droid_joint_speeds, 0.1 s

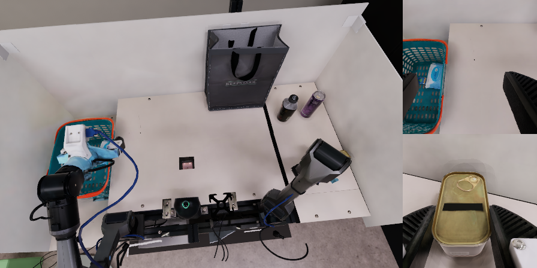R joints -50 107 -17 25 -61 -3, 174 -618 42, 28 -87 -42, -95 -31 1, 53. L joints 0 44 -68 0 70 0, 216 289 332, 75 0 -66, 0 -100 0, 94. Camera -108 -13 958, 46 -3 -89, -9 -100 -1

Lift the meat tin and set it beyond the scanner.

[0.09, -0.56, 0.11, 0.10, 0.38, -0.22, 0.88, 0.00, 0.00, 0.00, 0.00, 0.00, 0.00, 0.00]
